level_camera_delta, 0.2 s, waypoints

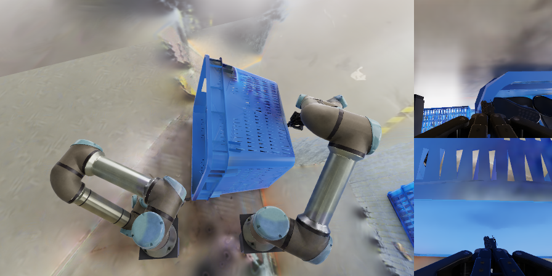R 470 1134 774, -73 68 -2, -3 0 100, 1. L -131 1379 402, 89 42 17, -15 -6 99, 2. Camera 1458, -1 85 52, 100 1 0

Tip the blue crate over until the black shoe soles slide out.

R489500499500500500499 L510502502500500500501
